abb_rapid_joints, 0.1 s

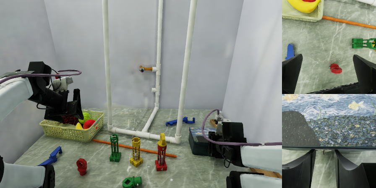R joints -3 43 4 10 2 1, 251 -321 43, 88 -7 -48, -8 -100 0, 30. L joints 10 48 55 -52 21 3, 226 290 213, 72 -22 -66, -10 -97 21, 89. Camera -321 -11 520, 94 3 -35, 3 -100 0
T_ROB_R: MoveAbsJ [-3.0,42.8,3.8,9.6,2.0,1.4], vmax, fine, tool0;
T_ROB_R: g_MoveTo 29.9;
T_ROB_L: MoveAbsJ [9.7,48.4,54.8,-52.3,20.5,3.1], vmax, fine, tool0;
T_ROB_L: g_MoveTo 88.8;

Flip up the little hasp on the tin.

T_ROB_R: MoveAbsJ [-3.2,43.2,4.4,9.8,1.6,1.0], vmax, fine, tool0;
T_ROB_R: g_MoveTo 29.8;
